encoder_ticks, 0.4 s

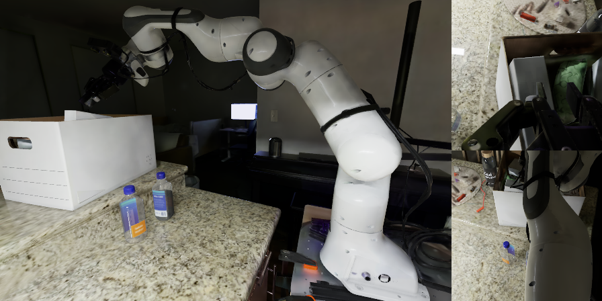R joints -11 35 21 -56 32 106 87, 773 187 428, 19 69 -70, 97 -2 24, 29. Camera 109 525 407, 44 -87 -24, -89 -45 -2
1922,2451,2287,1412,2414,3252,3035,29

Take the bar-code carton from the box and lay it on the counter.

1921,2491,2305,1461,2455,3209,3116,63
